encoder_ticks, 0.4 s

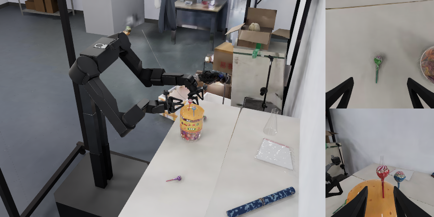R joints -51 16 95 -98 -63 -59 -20, 480 65 274, 88 47 8, 47 -88 0, 41. L joints 24 -24 -8 77 27 -6 -67, 535 323 140, 53 -8 -85, -13 -99 0, 84. Camera 922 -1459 1318, -29 77 -56, 94 35 0
1473,2225,3126,928,1329,1377,1816,41,2322,1773,1960,2929,2352,1977,1282,84

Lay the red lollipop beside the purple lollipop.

1467,2219,3118,940,1324,1378,1819,42,2322,1773,1960,2929,2352,1977,1282,85
